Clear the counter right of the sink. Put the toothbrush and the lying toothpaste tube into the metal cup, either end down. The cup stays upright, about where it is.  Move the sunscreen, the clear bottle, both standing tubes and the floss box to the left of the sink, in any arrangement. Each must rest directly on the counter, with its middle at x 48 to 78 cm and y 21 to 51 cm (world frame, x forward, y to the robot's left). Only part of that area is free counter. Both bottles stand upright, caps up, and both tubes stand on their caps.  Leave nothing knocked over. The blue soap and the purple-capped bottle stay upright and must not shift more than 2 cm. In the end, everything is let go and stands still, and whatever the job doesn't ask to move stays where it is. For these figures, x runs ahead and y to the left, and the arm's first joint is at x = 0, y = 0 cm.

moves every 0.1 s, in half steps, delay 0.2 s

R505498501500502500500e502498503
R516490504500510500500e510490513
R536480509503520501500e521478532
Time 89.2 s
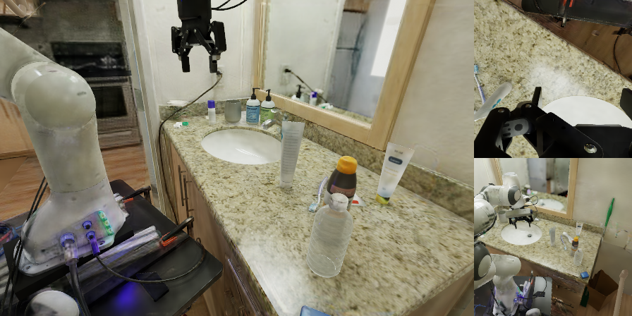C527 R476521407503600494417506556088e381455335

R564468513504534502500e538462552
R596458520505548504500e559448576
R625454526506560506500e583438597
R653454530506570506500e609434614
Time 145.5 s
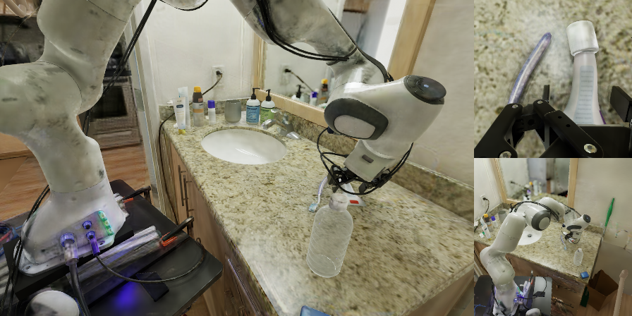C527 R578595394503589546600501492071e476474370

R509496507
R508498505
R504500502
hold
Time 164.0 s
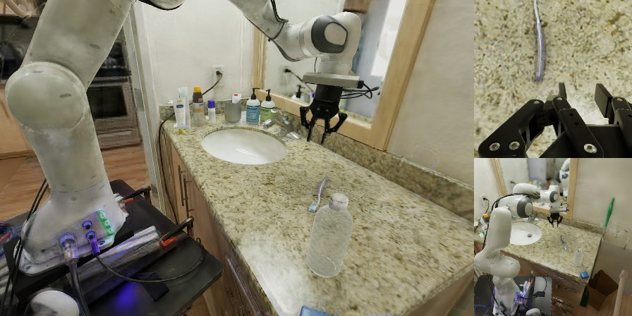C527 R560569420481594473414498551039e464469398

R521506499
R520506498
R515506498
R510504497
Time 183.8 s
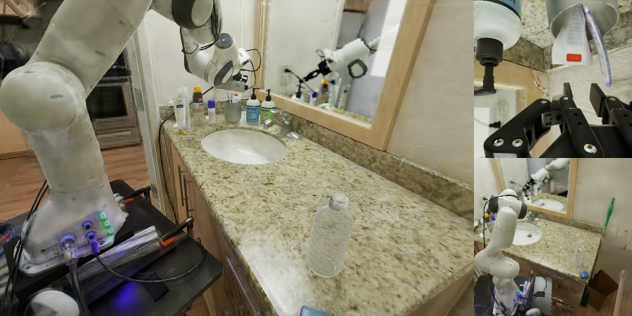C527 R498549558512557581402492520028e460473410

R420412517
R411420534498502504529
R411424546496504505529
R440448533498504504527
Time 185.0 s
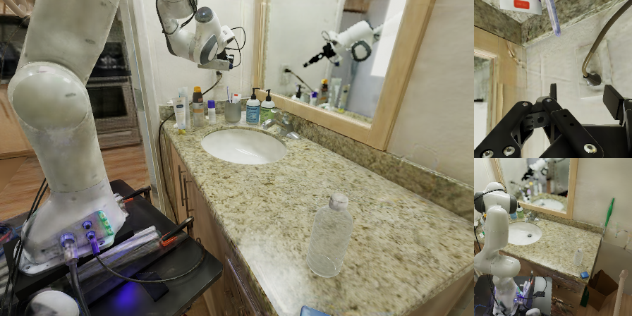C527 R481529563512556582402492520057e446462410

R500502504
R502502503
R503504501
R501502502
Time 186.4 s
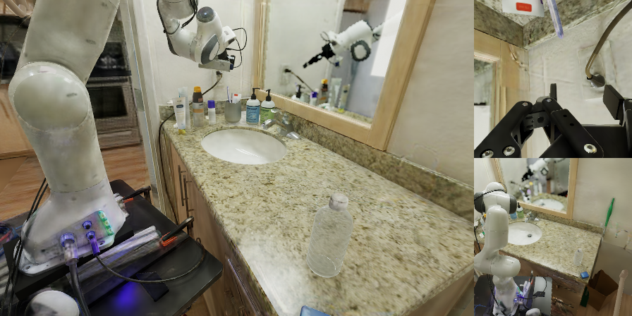C527 R485531562514558580403491523057e446462410

R714550304463538504500e501468443
R740552230456550508500e495458429
R683538271465542507500e489460439
R708536188459554513500e485454423
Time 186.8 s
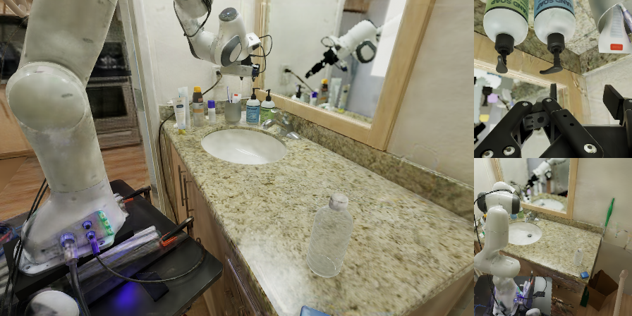C527 R518542541525571566409495540057e450462405

R619522274472538512500e480462442
R641524177465556519500e472454426
R582514258476542514500e471462443
R601512149469560523500e464456424
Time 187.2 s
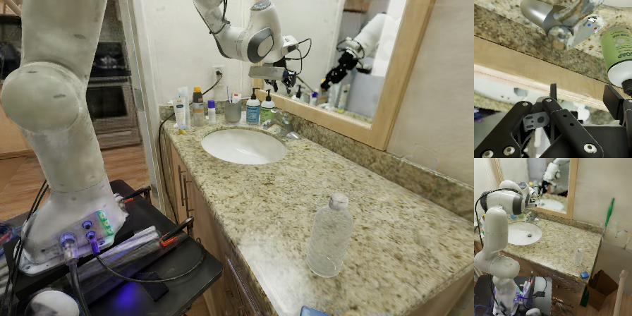C527 R551548503535582544421501561057e451458397

R554506238479546519500e467464440
R552502137477564528500e459458422
R518500236484548521500e461466442
R497496146484564528500e450460427
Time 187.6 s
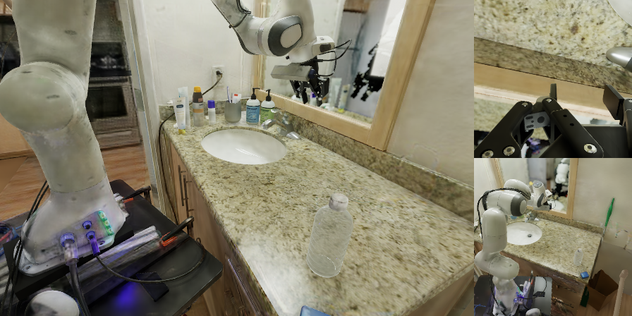C527 R569550459536590523440504580057e450454388

R477496249492548521500e456468445
R446492174492564530500e445464430
R443494274497546523500e453472449
R410490214498560529500e442470437
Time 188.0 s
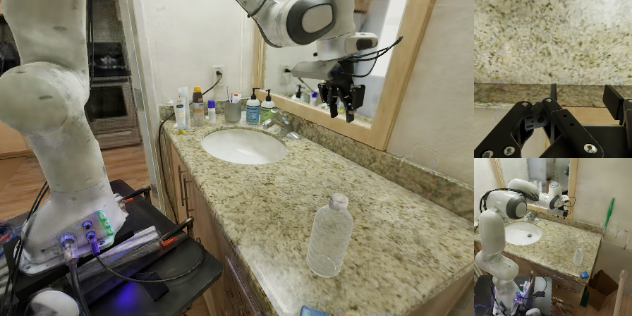C527 R575549412530595506464506593057e446451380

R420494306501544521500e450476455
R385492263504556526500e441474447
R357492255507562528500e432474445
R378496317509548523500e442480457
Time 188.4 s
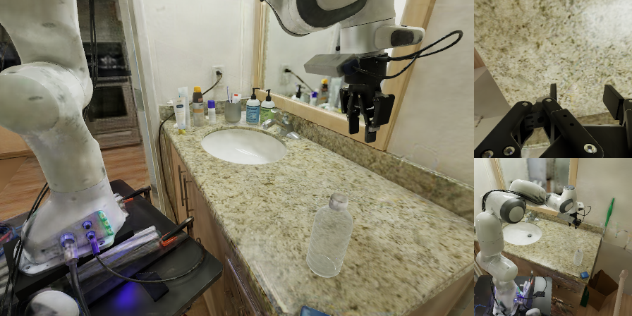C527 R568548373518598497489505599057e442448372

R370494328509546520500e440480461
R379496374510540517500e443484471
R395500413509532515500e452486477
R425502452508522509500e461490486
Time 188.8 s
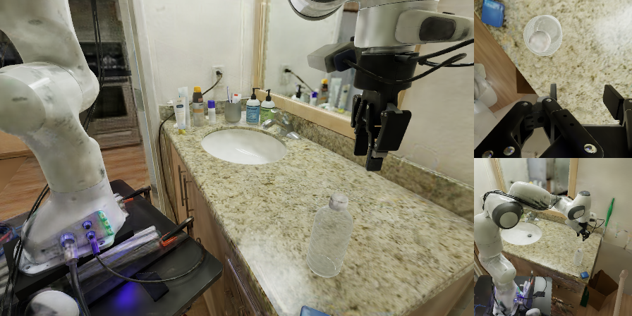C527 R553546341505600497515502599057e436446365

R452504486505512504500
R468506505504506502500
R476506510
R476506510
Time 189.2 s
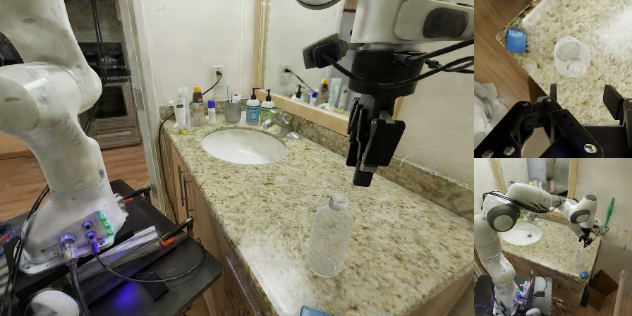C527 R545546331501600499524501597057e433445363

R477506509
R479504508
R485500506
R490498503
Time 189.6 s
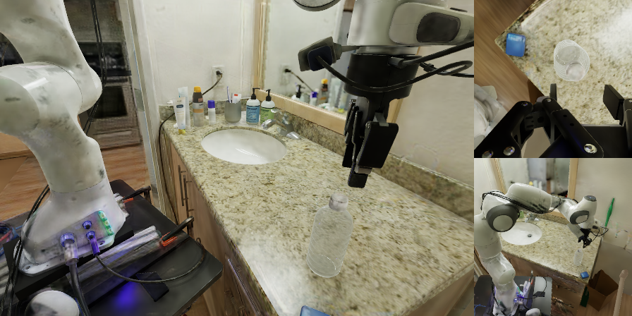C527 R543546332500600500525500597057e432445363

R497498499
hold
R502502496
R504502495
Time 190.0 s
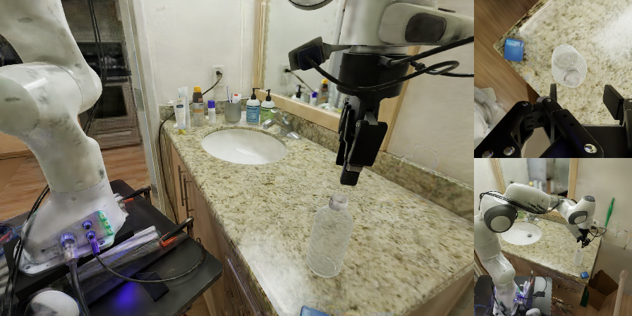C527 R541546333500600501526499597057e430444363

R504502495
R504502495
R505502497
R503502498
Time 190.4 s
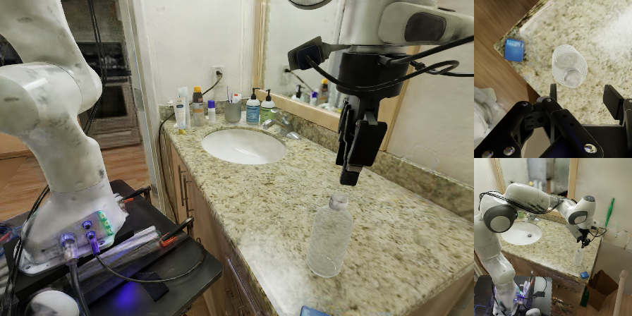C527 R541546333500600501526499597057e430444363

R503502498
R503502498
R505502497
R505502497
R505502497
R505502497
R505500497
R505498497
R505498497
R503498498
hold
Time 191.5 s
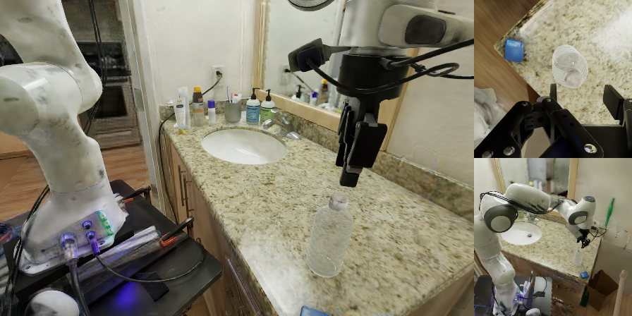C527 R541547333500600501526499597057e431444363

hold
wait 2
R497530502
R496560505502502499500
R492570507
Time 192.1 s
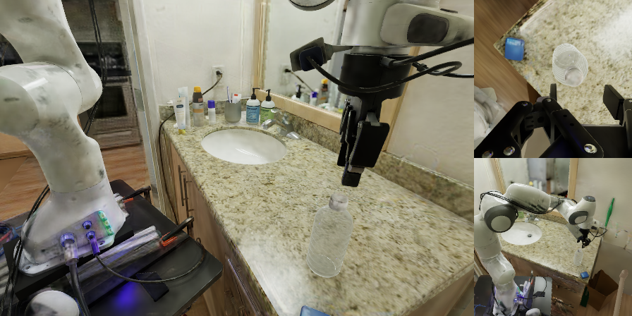C527 R542546333500600500526500597057e431444363

R491572508
R489560509
R491542508
R491530508
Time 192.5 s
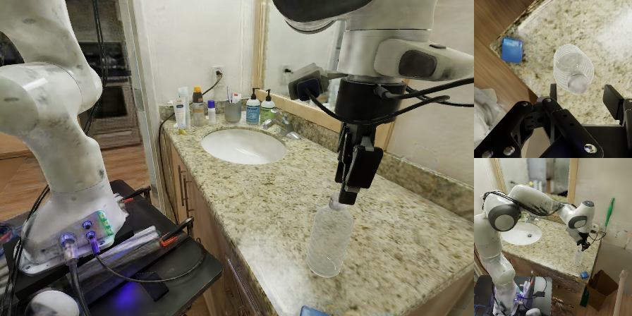C527 R542555332500600499526501596057e434445363

R492518510503502498460
R492510510505500497460
R490506511505500497460
R490504511505500497460
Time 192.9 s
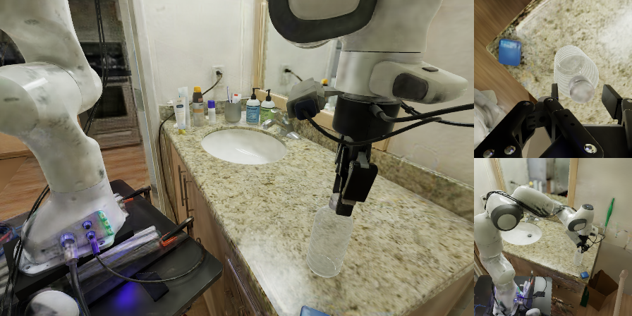C527 R542559332500600499527501596049e437446363

R489504509503500498466
R489506509503500498473
R490492506502498499473
R493480504501498502473
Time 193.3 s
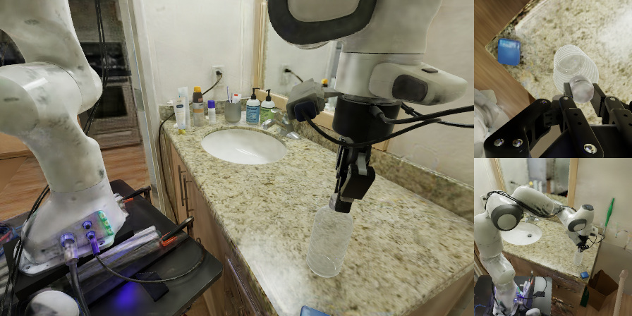C527 R543560332500600500527500596028e437446363

R495452503
R495424503
R495426503
R496438500
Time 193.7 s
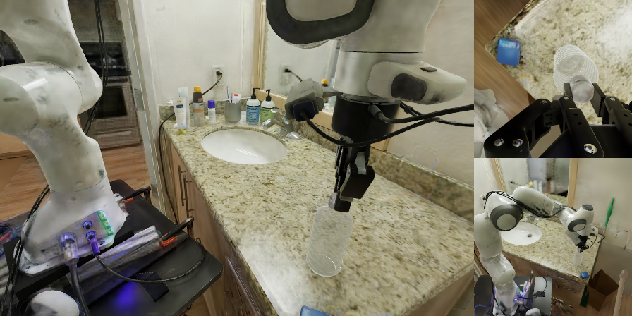C527 R542559332500600500527500596028e436446363

R495460499
R495476499
R496482498
R496484498
